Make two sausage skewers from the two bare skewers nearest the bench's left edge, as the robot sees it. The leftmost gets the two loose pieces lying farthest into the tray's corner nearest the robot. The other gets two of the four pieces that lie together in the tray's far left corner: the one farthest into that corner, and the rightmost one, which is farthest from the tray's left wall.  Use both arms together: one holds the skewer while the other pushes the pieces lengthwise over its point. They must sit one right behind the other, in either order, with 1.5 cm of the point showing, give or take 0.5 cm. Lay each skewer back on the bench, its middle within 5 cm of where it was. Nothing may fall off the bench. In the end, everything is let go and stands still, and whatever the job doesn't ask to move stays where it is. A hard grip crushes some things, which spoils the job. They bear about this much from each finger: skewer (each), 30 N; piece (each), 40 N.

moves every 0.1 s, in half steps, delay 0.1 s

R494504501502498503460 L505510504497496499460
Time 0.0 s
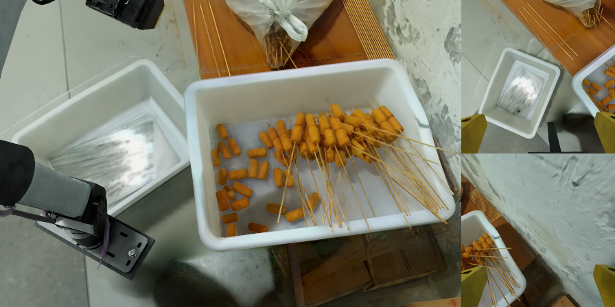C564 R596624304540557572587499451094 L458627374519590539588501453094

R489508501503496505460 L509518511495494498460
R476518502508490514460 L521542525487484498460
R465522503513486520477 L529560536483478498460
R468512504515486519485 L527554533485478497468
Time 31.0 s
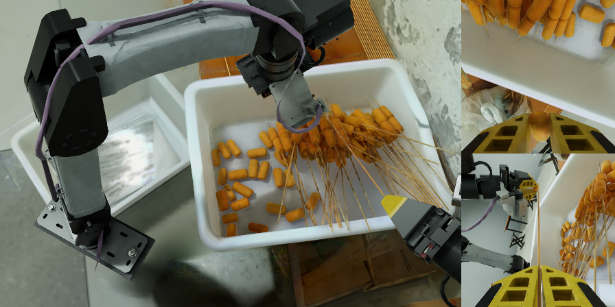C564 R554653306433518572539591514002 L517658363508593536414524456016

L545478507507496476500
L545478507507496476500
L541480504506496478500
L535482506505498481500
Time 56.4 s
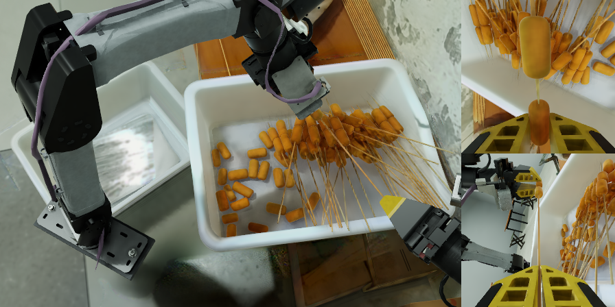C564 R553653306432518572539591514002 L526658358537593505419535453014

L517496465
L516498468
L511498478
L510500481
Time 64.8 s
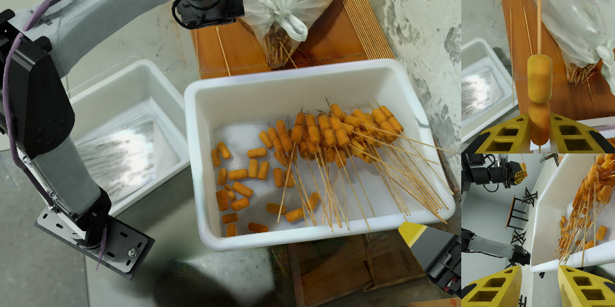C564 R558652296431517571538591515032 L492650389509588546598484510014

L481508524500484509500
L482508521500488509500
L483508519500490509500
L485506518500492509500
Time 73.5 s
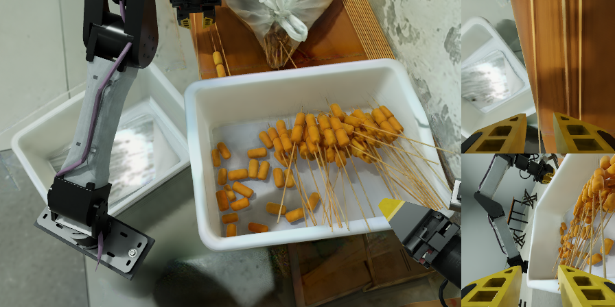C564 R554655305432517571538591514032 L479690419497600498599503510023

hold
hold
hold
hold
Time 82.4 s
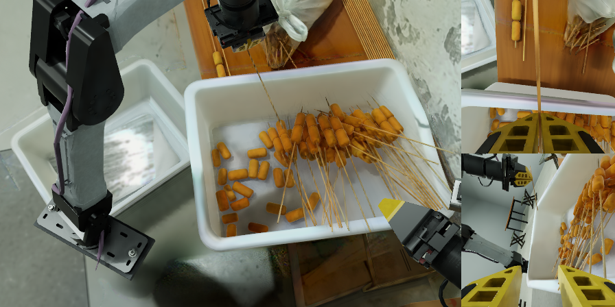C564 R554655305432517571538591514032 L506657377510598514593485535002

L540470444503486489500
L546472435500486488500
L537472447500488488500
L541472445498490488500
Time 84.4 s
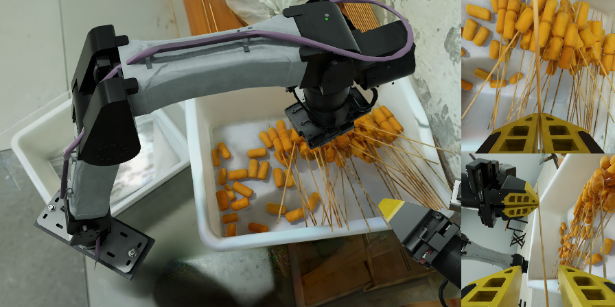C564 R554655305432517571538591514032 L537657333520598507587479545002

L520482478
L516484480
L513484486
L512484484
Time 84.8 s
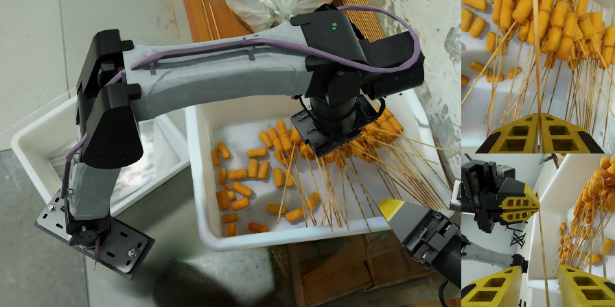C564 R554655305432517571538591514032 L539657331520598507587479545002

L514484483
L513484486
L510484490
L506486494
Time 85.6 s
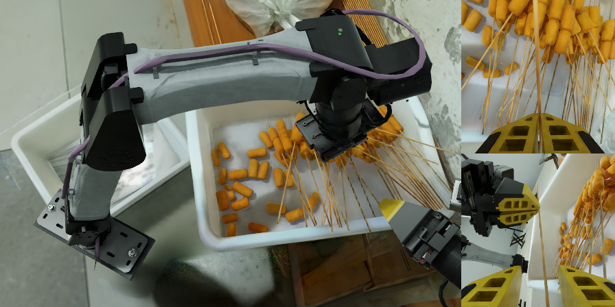C564 R554655305432517571538591514032 L541656329522597508586477546002

L500494496
L498498497
hold
hold
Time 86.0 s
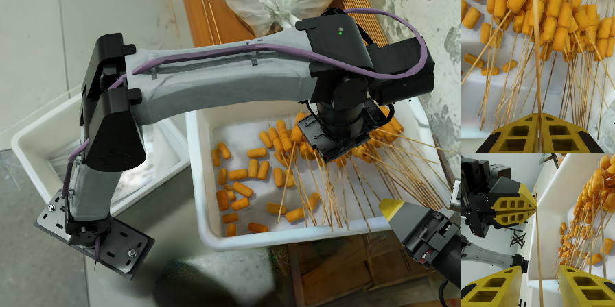C564 R554655305432517571538591514032 L541655328522597508586477546002

hold
hold
hold
R500500500500500500474
R500500500500500500474
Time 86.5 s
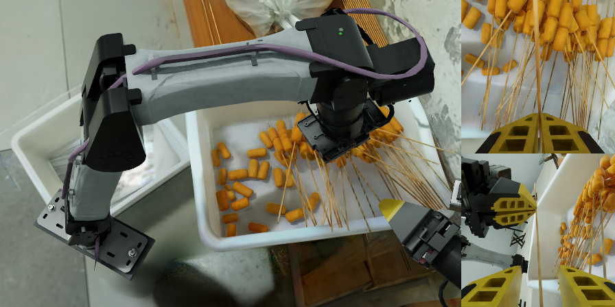C564 R554655305432517571538591514026 L541655328522597508586477546002

R500500500500500500487
hold
hold
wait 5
L500498500500500500520
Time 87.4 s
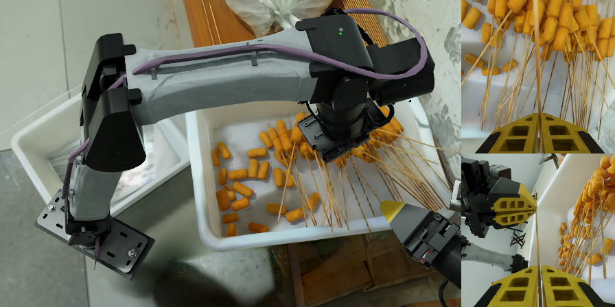C564 R554655305432517571538591514002 L541655328522597508586477546002

L500498500500500500520
L500498500500500500512
hold
hold
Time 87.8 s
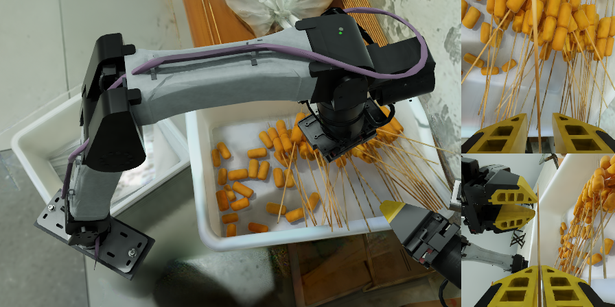C564 R554655305432517571538591514002 L541654328523597508586476546022

hold
L498496501
L497490499
L485476494499502503500
L473466488497504506500
L445468476495508512500
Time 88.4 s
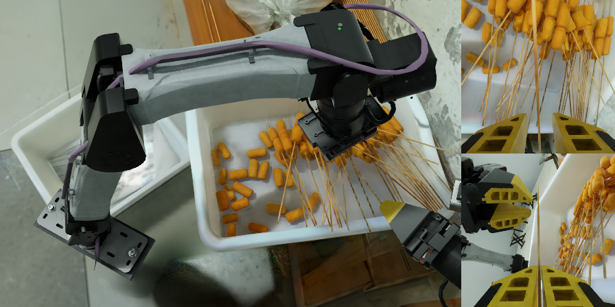C564 R554655305432517571538591514002 L541652328523597508586476546022

L425472464493514516500
L429482466494514515500
L419490461492518514500
L413502459490520515500
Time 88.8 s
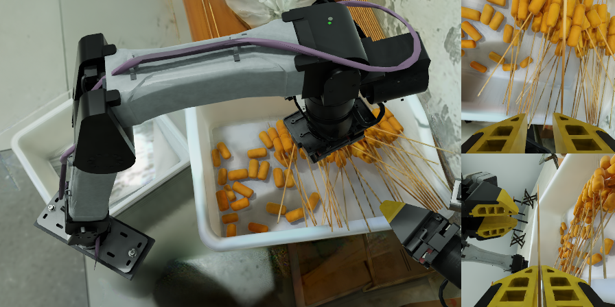C564 R554655305432517571538591514002 L533649325517598506589482543022

L408512455488520516500
L412520453485522518500
L415526454483524519500
L421530457484522520500
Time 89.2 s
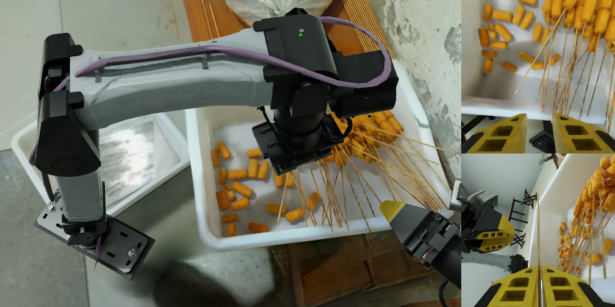C564 R554655305432517571538591514002 L521651319509600501593492535022

L425542459482522526500
L428550460480524530500
L441542469482520526500
R505500502500504500500 L446550473480520530500
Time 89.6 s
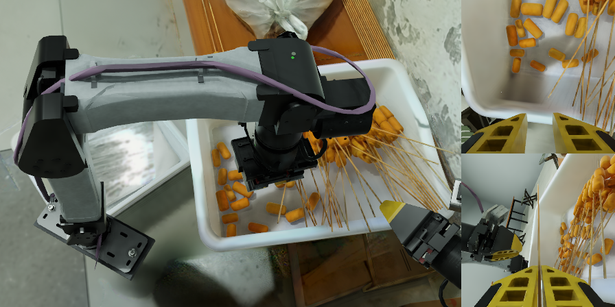C564 R554655305432517571538591514002 L510659314493599493596508525022

R513500502 L450562473480520534500
R513500502 L458556478483516530500
R518500504500508500500 L459568479483514535500
R521500504500510500500 L462564482484512532500
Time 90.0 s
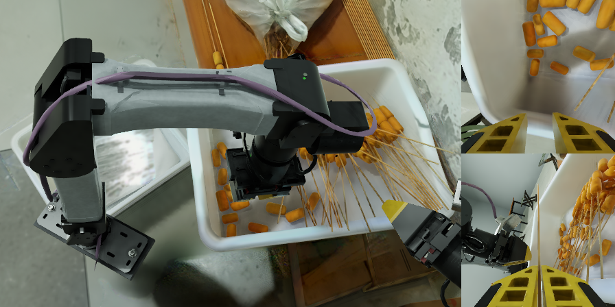C564 R555655305433517572539591514002 L506666312482598488596520518022

R521500504500510500500 L464562481485510531500
R519502505500508500500 L471560484488508527500
R515500503500508500500 L479550487488506520500
R513500502500506500500 L480542488491504517500
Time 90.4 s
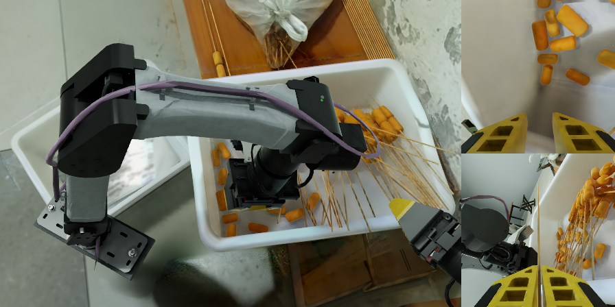C564 R558655306436517575539591512002 L503675310467593485593534512022

R511500503 L481538490492502514500
R508500502 L481532490492502514500
R507500501 L483526489492502511500
R505500502 L483524491492500511500
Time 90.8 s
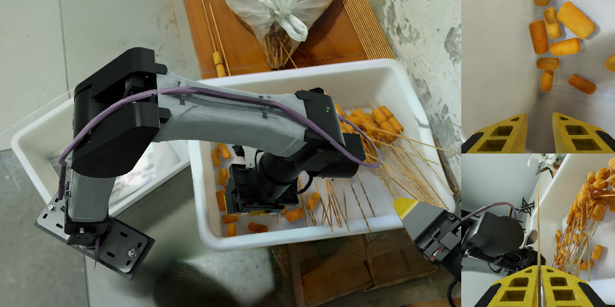C564 R559655306437517576539591512002 L503680310464592485592538510022

L481524490494500510500
L481526490494500510500
L479526491494500510500
L482520492494500510500
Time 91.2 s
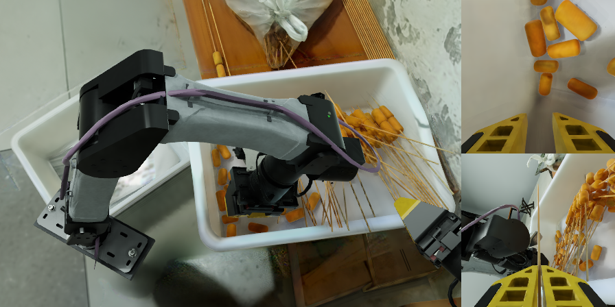C564 R559655306437517576539591511002 L503682310463592484592538510022

L482514492494500510500
L482510492494500510500
L482508492493500508500
L482508492493500508500
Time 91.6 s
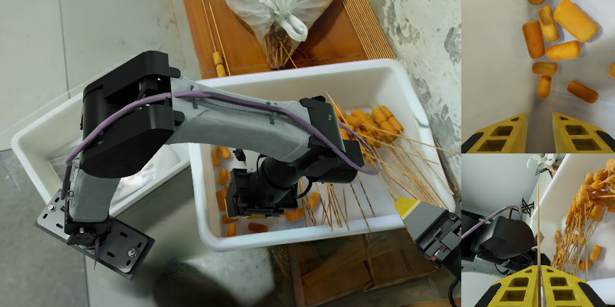C564 R559655306438517576539591511002 L503683310463591484591539510022

L482506492493500508500
L482506492495500507500
L487504493497500506500
L491500496
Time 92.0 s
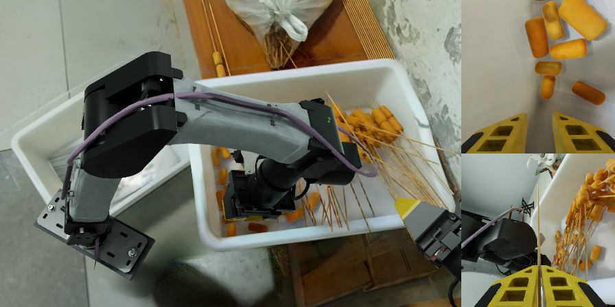C564 R559655306438517576539591511002 L501684309460590483591541509022

L495498498
L496498500
L496498500
L496498500
L496498500
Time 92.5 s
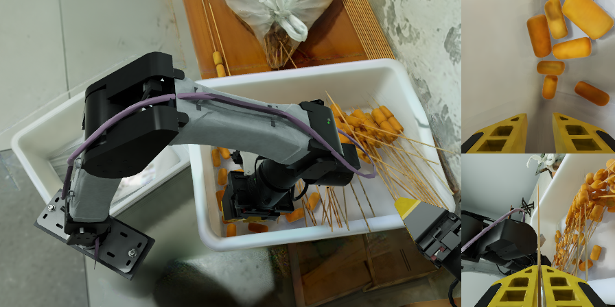C564 R559655306438517576539591511002 L501684309460590482590542509022

hold
hold
hold
hold
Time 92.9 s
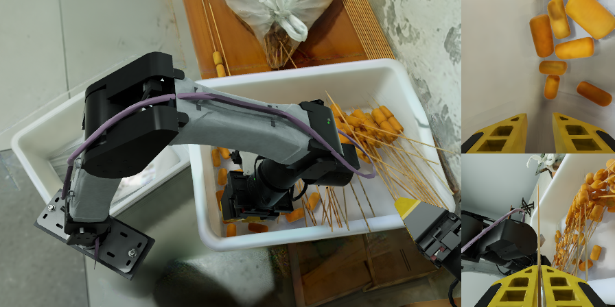C564 R559655306438517576539591511002 L500684309459590482590543509022

L500506500
L499514498
L498530497
L503542496
L510540497
L517538497501500493500
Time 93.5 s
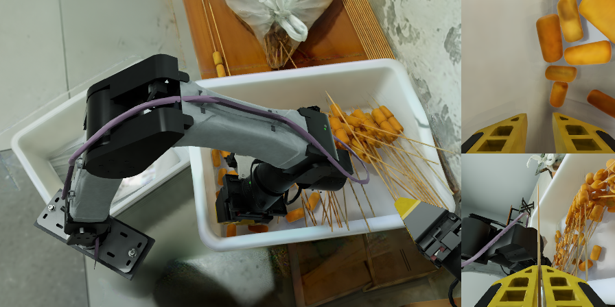C564 R559655306438517576539591511002 L498687308456588482588546508022

L520532498501500490500
L518532499501500490500
L515526498501500493500
L516526500501500493500
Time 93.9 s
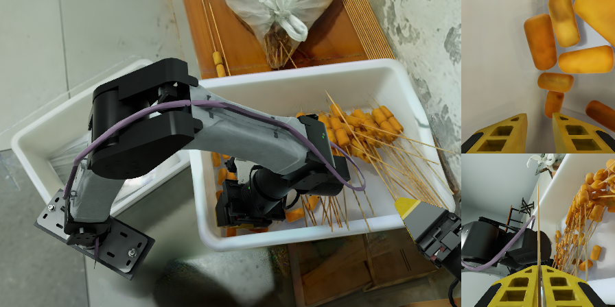C564 R559655306438517576539591511002 L498692308457588482589545508022

L516526500501500493500
L515526498501500493500
L515522498501500493500
L515520498501500493500
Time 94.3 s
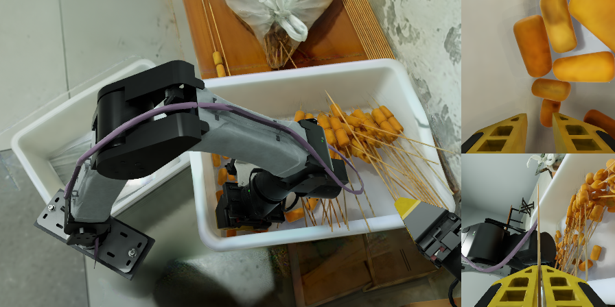C564 R559655306438517576539591511002 L498694308457588482589545508022

L513516499501500493500
L513512499501500493500
L513510499
L513508499
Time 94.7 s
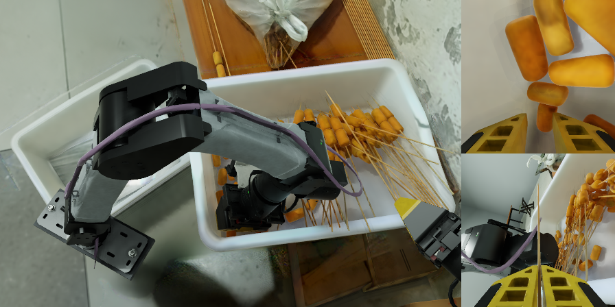C564 R559655306438517576539591511002 L498695308457589482589545508022

L513508499
L513508499
L512506500
L509504500
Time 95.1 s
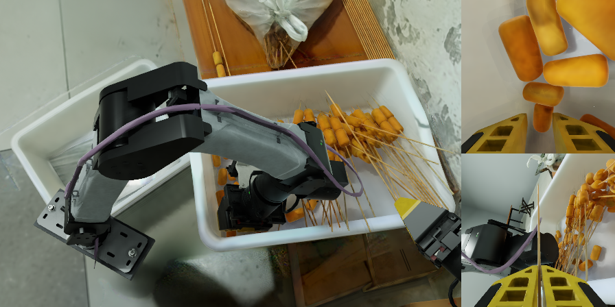C564 R559655306438517576539591511002 L499696308459589482590543508022

L504502500
hold
L504500500
L507500501
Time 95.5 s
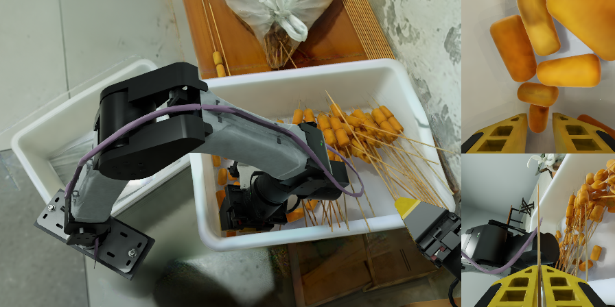C564 R559655306438517576539591511002 L499696308460590482590542508022

L514500501
L522498502502498499500
L524496503
L523498503
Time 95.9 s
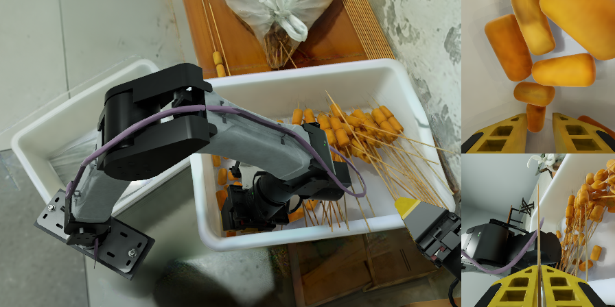C564 R559655306438517576539591511002 L501697308459590482590543508022

L515498503
L513498502
L508498502
L505498502
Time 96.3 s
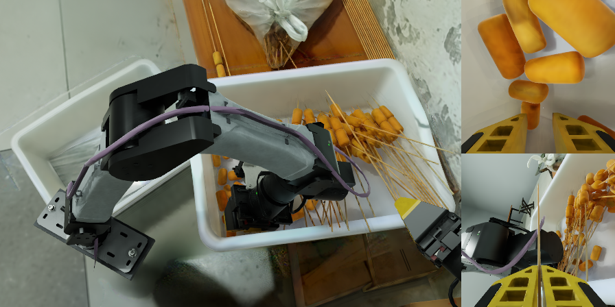C564 R559655306438517576539591512002 L502697308459589482590543508022

L498500501
L491500500
L487502501
L482502501
L489504501502498495500
L497508502501498493500
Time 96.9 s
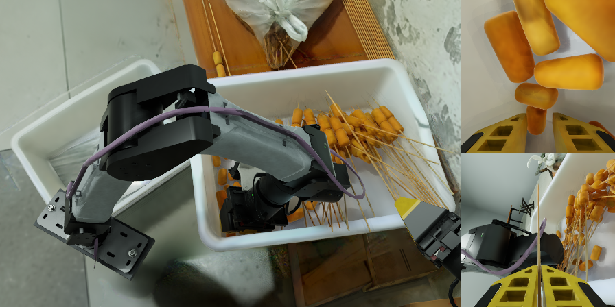C564 R559655306438517576539591512002 L499697308457588481589545508022

L502510503502498492500
L502510503503498494500
L502510503
L502508503
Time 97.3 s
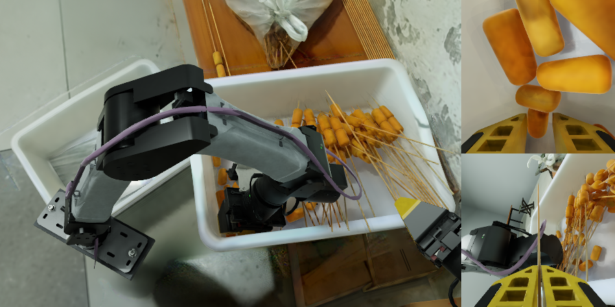C564 R559655306438517576539591512002 L499698307458589481590544508022

L502508503
L502508503
L502508503
L502508503
L502508503
L502508503
L502508503502498495495
L502508503502498495495
L500508504503498496491
L499506503503500496492
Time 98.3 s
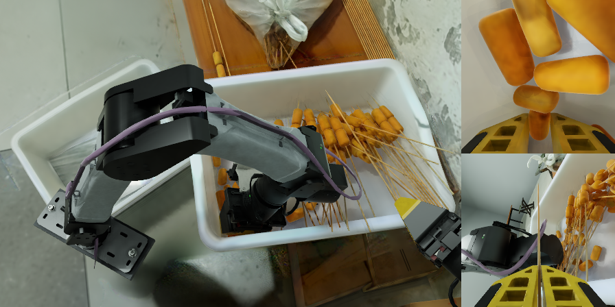C564 R559655306438517576539591512002 L499698307459589481590543508017

L499506503503500496493
L500506504503498496494
L500506504501498497495
L499504503501498497495
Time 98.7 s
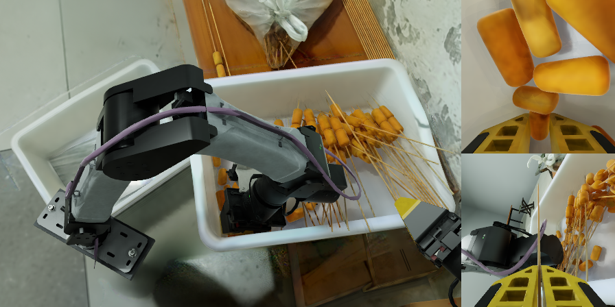C564 R559655306438517576539591512002 L499698307459589481590543508015

L499504503501500497506
L501504502
L499504503
L499504503
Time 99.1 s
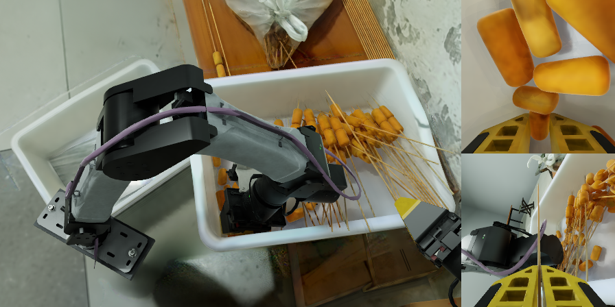C564 R559655306438517576539591512002 L499698307459589481590543508015

L501504502
L500504500
L500504500
L499504503
L502498503
L502494503
L506480503503500496500
L511468503502500495500
L520460507503498485500
L529452511503496476500
L537456514504494461500
L542464518502490451500
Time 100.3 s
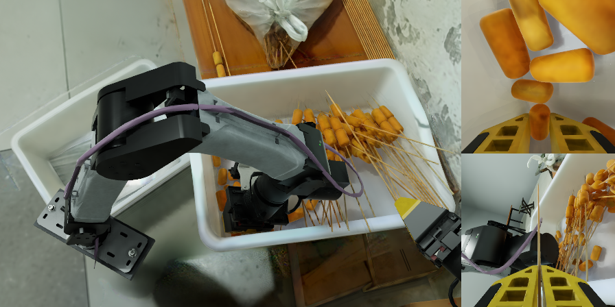C564 R559655306438517576539591512002 L502695308467593482593535509015

L542476518502490451500
L545484519502490453500
L550480516500492463500
L547472515500494470500
